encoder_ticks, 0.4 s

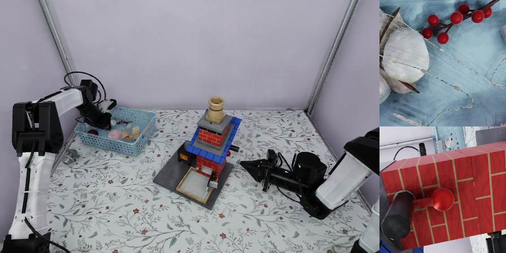R joints 28 103 17 78 -29 94, 293 -150 122, 54 83 -11, -17 -2 -99, 0. L joints 2 144 124 -51 9 23, 566 397 48, 36 -15 -92, -38 -93 0, 18. Camera -184 17 678, 77 1 -64, 1 -100 -1
2363,3223,2244,2940,1715,3120,0,2073,3681,3463,1470,2154,2305,18

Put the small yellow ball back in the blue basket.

2363,3223,2244,2940,1715,3120,0,2074,3699,3451,1494,2147,2303,7
